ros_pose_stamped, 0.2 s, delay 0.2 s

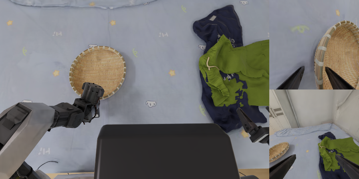R 238 -314 308, 87 11 -47, 5 -99 -13, 94. L 335 207 63, 43 2 -90, 90 3 43, 49. Camera 176 36 750, 29 -1 -96, -2 -100 0
right_pose: {position: {x: 0.2379, y: -0.3135, z: 0.3082}, orientation: {x: -0.858, y: 0.012, z: -0.508, w: 0.071}}
right_gripper: {position: 0.0942}
left_pose: {position: {x: 0.3348, y: 0.2068, z: 0.0635}, orientation: {x: 0.677, y: 0.702, z: 0.160, w: 0.155}}
left_gripper: {position: 0.0495}

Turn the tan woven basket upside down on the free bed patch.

right_pose: {position: {x: 0.2852, y: -0.2924, z: 0.3139}, orientation: {x: -0.869, y: 0.032, z: -0.476, w: 0.134}}
left_pose: {position: {x: 0.3160, y: 0.2128, z: 0.0986}, orientation: {x: 0.695, y: 0.683, z: 0.160, w: 0.159}}
left_gripper: {position: 0.0502}
